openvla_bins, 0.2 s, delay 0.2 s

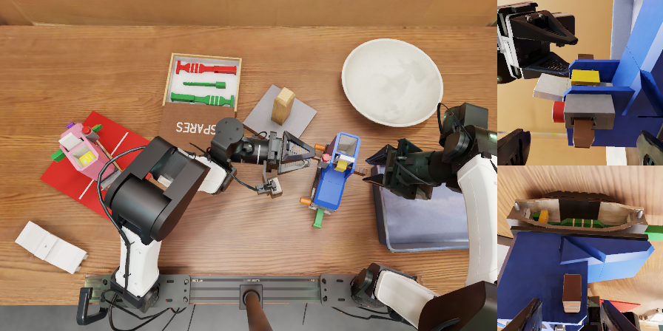R 259 12 672, -48 7 87, -31 92 -25, 39. L 131 -17 702, 99 12 -3, 0 30 95, 65. Camera 816, 1 -30 -95

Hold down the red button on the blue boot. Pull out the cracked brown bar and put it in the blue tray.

126 128 131 129 128 128 101 134 129 128 128 128 128 169
